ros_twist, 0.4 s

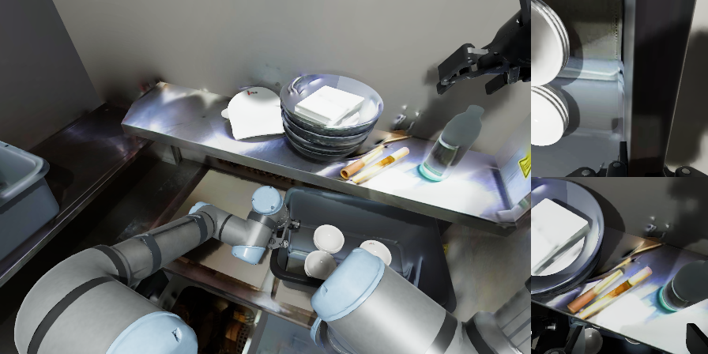R 374 -356 733, 50 0 -87, 2 -100 1, 87. L 440 -68 163, 34 -21 -92, 20 97 -15, 10. Camera -91 1 974, 69 0 -72, 2 -100 2

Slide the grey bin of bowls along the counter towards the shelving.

right_twist: {linear: {x: 0.000, y: 0.000, z: 0.000}, angular: {x: 0.00, y: 0.00, z: 0.00}}
right_gripper: {position: 0.087}
left_twist: {linear: {x: 0.010, y: 0.042, z: 0.008}, angular: {x: 0.00, y: 0.01, z: 0.00}}
left_gripper: {position: 0.000}
